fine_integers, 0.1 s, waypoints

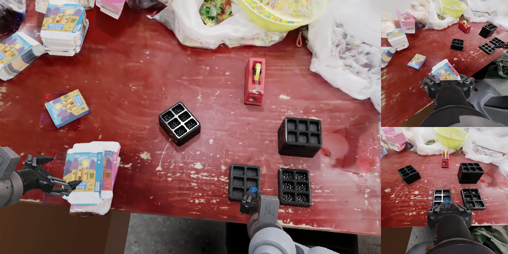R 385 -151 47, 65 0 -76, 0 -100 0, 19. L 362 351 166, 50 -28 -82, -50 -86 -1, 102. Camera 101 5 1010, 44 4 -90, 10 -100 0
38470,-15102,4706,29444,-22,10868,1899,36212,35082,16576,27625,-7467,8702,10153

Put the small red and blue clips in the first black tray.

38507,-14991,3455,29524,139,10769,692,36211,35131,16566,27509,-7650,8647,10180
